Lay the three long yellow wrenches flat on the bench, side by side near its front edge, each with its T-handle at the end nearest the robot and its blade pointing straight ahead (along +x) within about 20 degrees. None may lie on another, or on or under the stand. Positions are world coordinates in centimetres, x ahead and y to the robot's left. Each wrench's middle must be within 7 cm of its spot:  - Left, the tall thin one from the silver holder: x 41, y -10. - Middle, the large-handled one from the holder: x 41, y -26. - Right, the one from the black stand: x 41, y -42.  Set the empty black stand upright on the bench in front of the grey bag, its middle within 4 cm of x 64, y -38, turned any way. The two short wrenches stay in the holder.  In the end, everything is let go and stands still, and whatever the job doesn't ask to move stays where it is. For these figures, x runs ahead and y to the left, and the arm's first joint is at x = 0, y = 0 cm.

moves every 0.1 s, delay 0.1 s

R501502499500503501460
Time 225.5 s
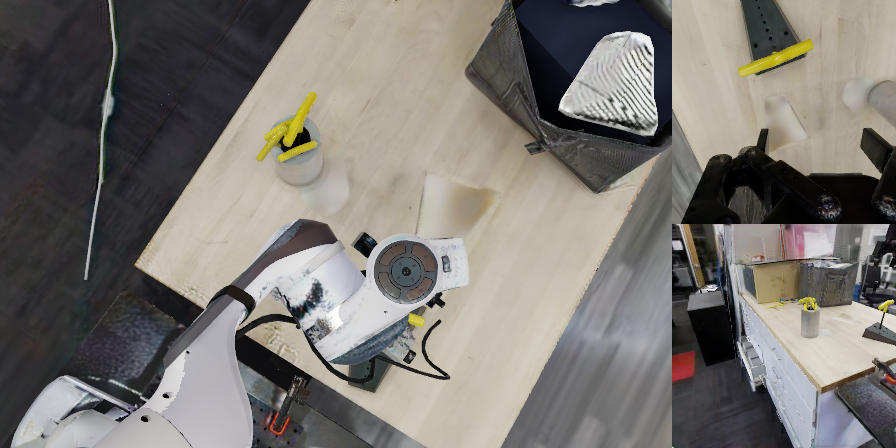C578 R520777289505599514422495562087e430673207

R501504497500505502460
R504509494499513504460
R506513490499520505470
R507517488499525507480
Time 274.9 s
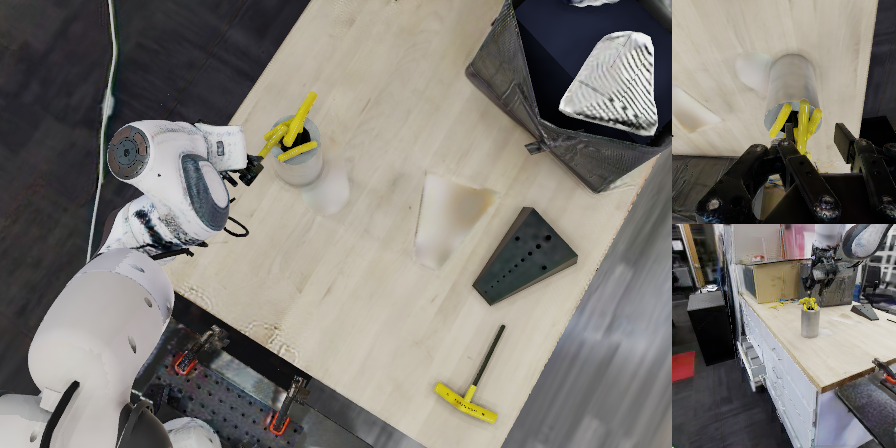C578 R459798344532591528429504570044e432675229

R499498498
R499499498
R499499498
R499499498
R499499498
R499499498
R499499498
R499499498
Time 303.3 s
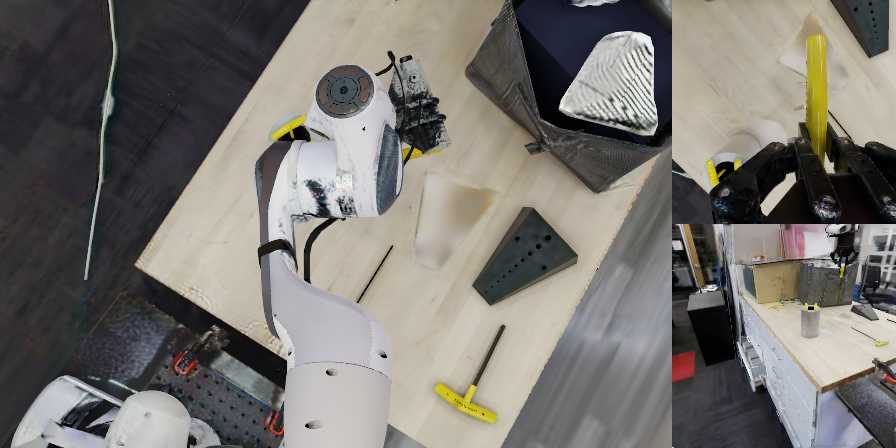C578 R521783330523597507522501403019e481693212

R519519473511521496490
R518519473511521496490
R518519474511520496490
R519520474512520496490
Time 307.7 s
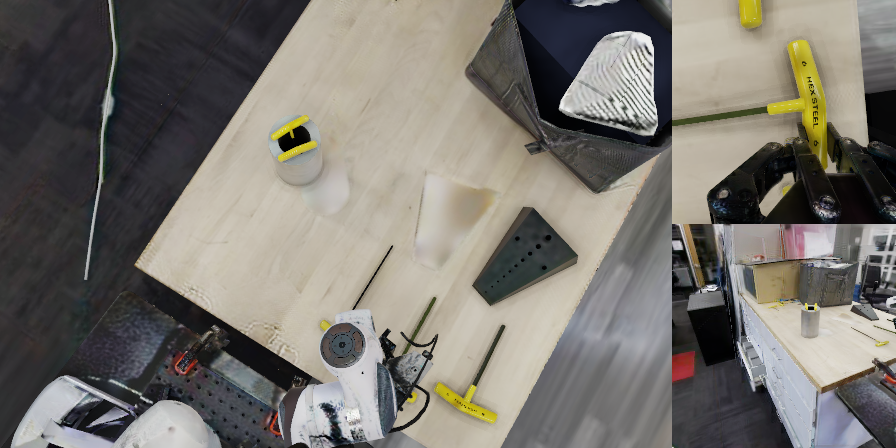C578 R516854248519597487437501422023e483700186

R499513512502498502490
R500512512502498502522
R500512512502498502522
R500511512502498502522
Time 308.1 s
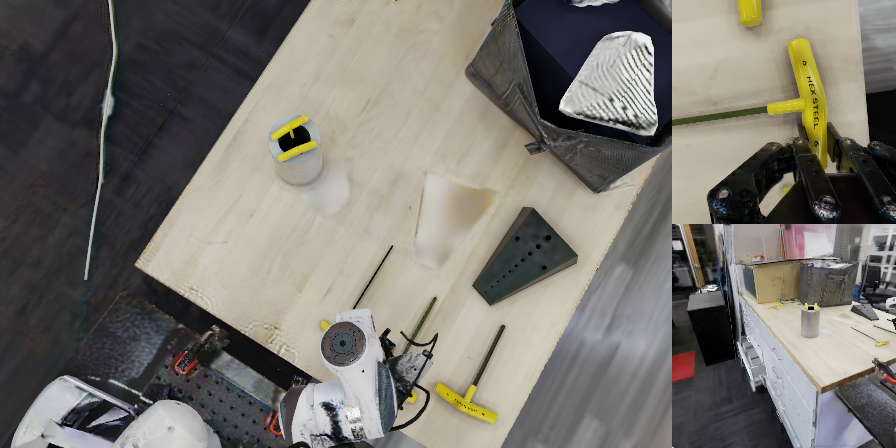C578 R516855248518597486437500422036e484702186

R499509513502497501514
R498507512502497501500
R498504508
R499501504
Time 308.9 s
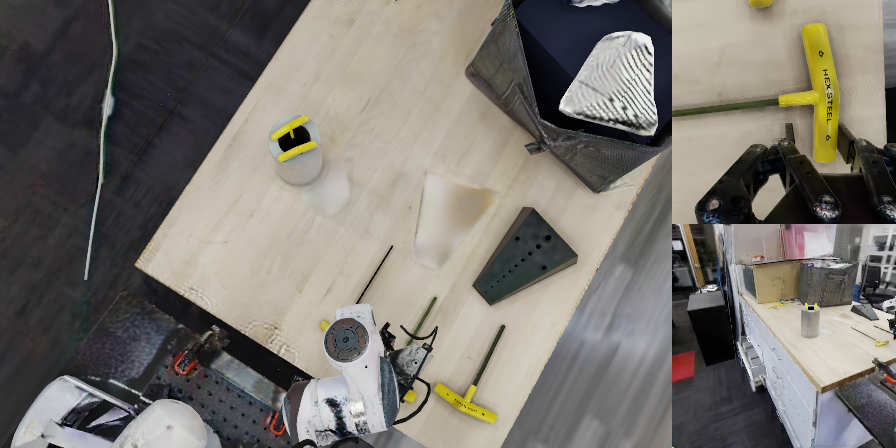C578 R516858251517598488439501421045e487706185

R500497498
R500497498
R500497498
R500497498
R500497499
R499498499
R498498500
R497499501
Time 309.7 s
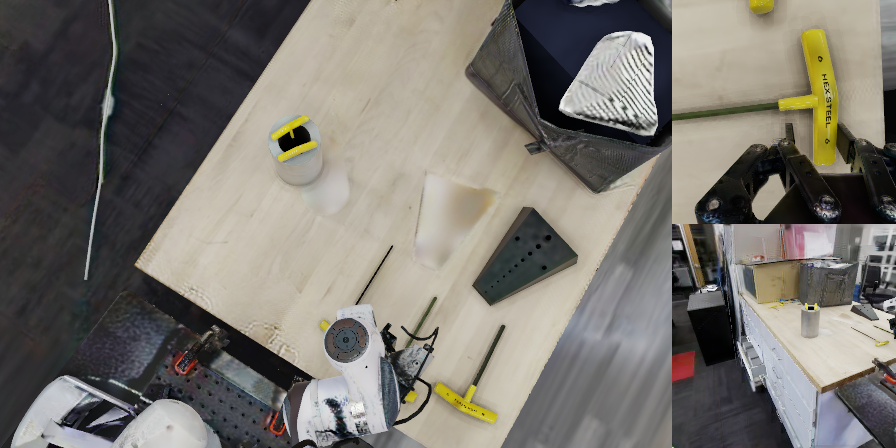C578 R516857251518598488439501421045e486705185

R498499501
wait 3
R498495500
R497490499
R494472497
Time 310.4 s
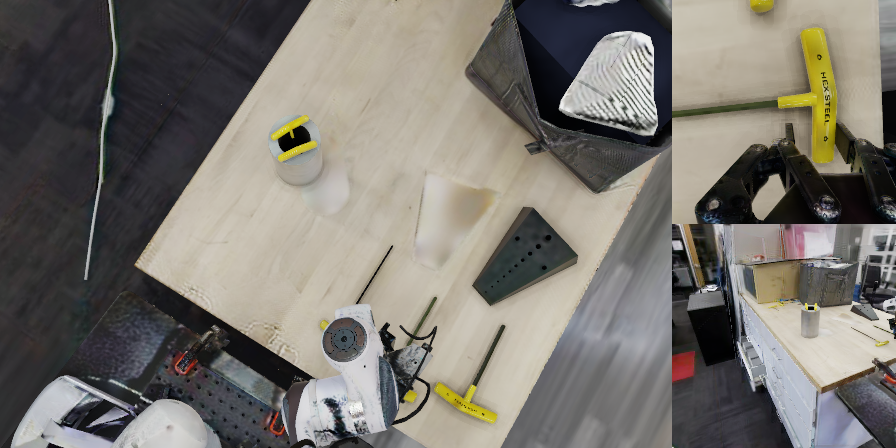C578 R516857251518598488440501420045e484703185

R492457495
R492438495
R492427493
R493432490e420440520
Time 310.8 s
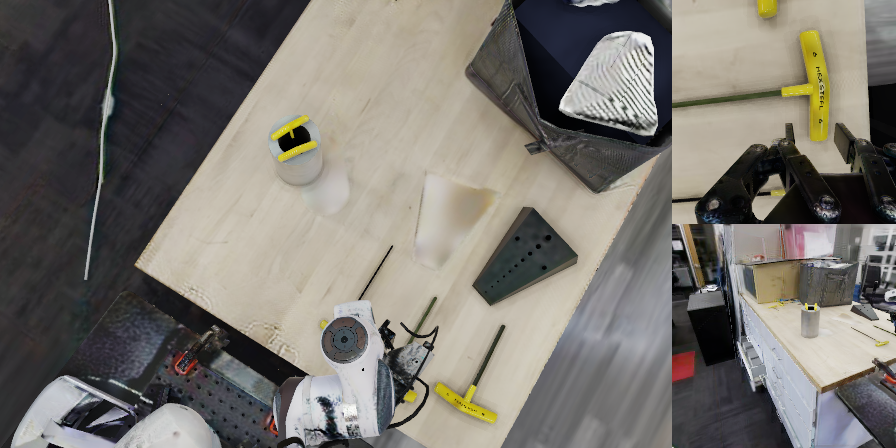C578 R515838254516598492438504421045e471692186

R492444486496500499500e429456511
R492469486496500499500
R494486490
R496496495
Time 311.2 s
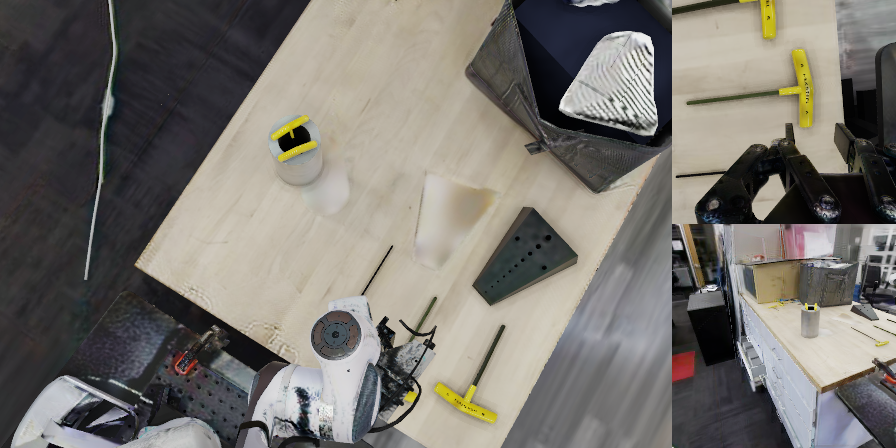C578 R513827250519597487439502421045e457682188

R497499500
R498499502502500502500
R499499503
R500499503
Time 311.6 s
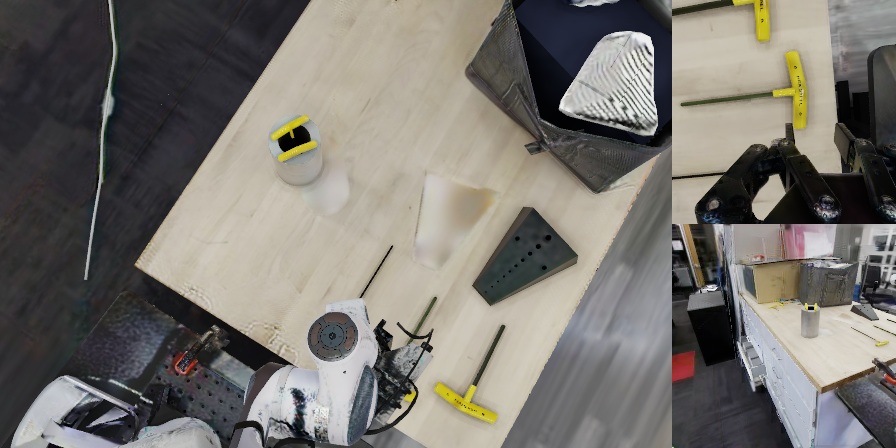C578 R513827250518597487439501421045e455681189

R500499502
R500499502
R500499502
hold
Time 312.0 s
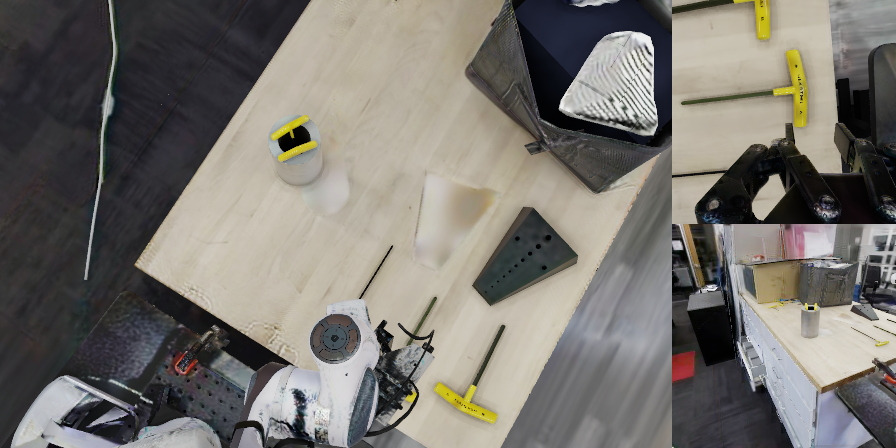C578 R513827250518598488439501421045e455682188

hold
hold
hold
hold
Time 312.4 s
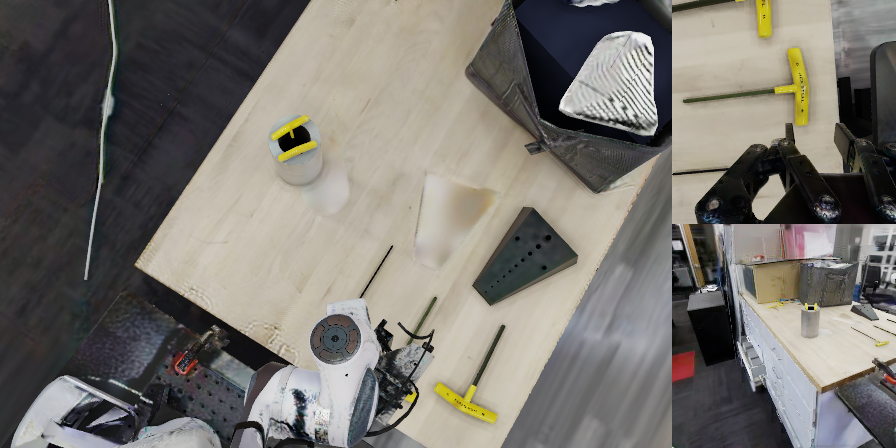C578 R512827251518598489439502421045e455682188

hold
hold
hold
hold
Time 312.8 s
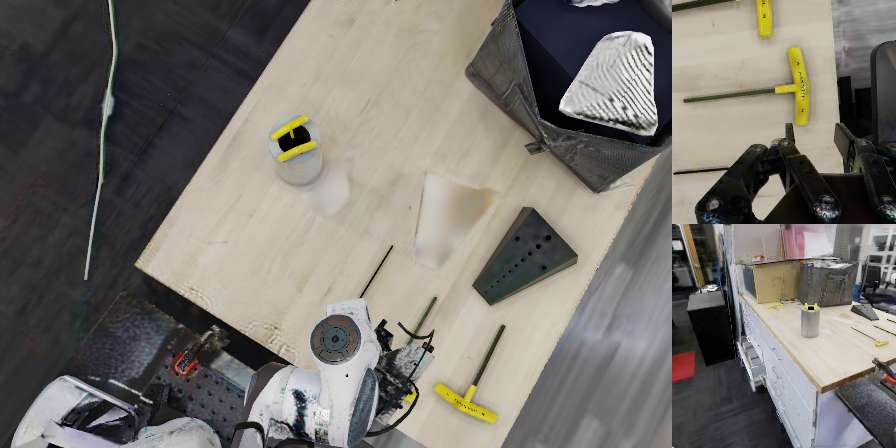C578 R512827251518598489439502421045e455682188

hold
hold
hold
hold
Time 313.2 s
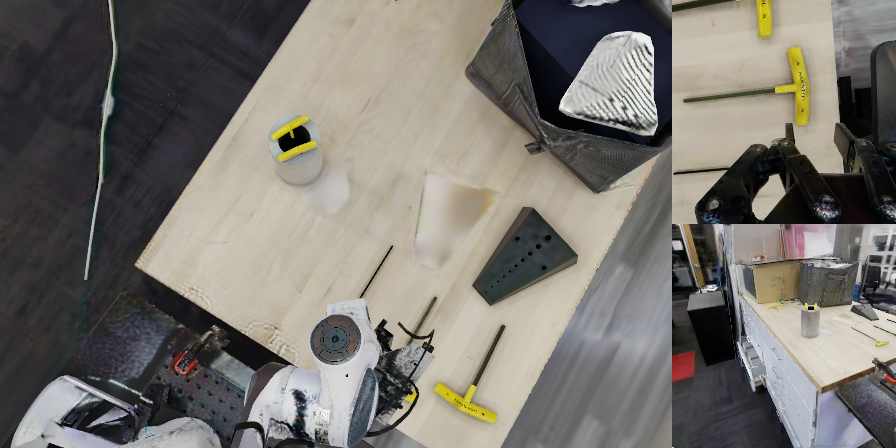C578 R512827251518598489439502421045e455682188

hold
hold
hold
hold
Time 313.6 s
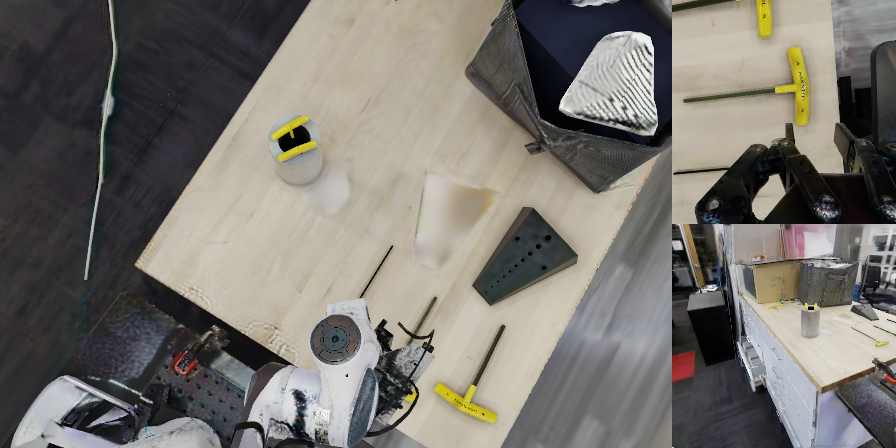C578 R512827251518598489439502421045e455682188

done
